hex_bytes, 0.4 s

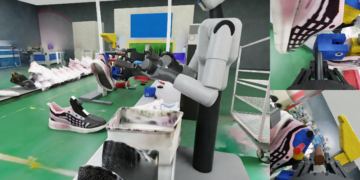R -67 55 1097, -98 -19 -3, 16 -89 43, 21. L -91 197 1128, -66 31 69, 20 -81 55, 17. Camera 328, 0 25 97, 100 -1 0

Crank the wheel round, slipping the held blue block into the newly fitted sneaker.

800800800800800800FFF88A8408FF7CD7F47BDFFF
